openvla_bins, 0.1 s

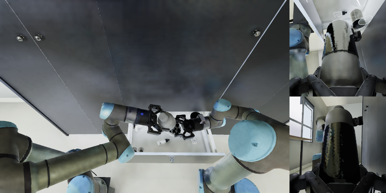R 158 182 771, -98 11 -19, -20 -77 60, 83. L 116 124 678, 95 19 25, 5 -87 50, 82. Camera 977, -3 -62 -78

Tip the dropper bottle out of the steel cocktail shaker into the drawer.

128 128 128 128 128 128 126 128 128 129 128 128 128 124
